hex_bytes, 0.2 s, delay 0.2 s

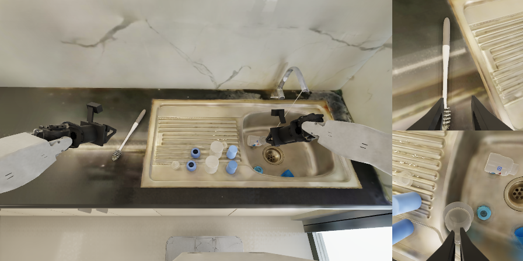R 299 708 360, -30 92 25, 94 24 25, 5. L -326 645 366, 32 77 56, 93 -13 -36, 29. Base. Head 0 60. Camera 812, 0 87 50, 100 0 0

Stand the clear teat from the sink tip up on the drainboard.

8D66E984F7EF80E810FCD800800800800800800AB98008007FD800800
